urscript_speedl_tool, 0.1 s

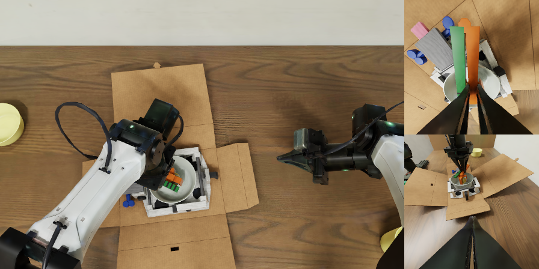R 180 682 211, -86 51 11, 13 0 99, 0. L -100 739 197, 4 100 5, 40 -7 92, 13. Camera 818, 0 93 37, 100 0 0

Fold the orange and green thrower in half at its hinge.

speedl(in_tool([0.000, 0.000, 0.000, 0.00, 0.00, 0.00]), a=5) # right
rq_move(255) # right
speedl(in_tool([0.001, 0.002, 0.008, 0.02, 0.01, -0.01]), a=5) # left
rq_move(255) # left
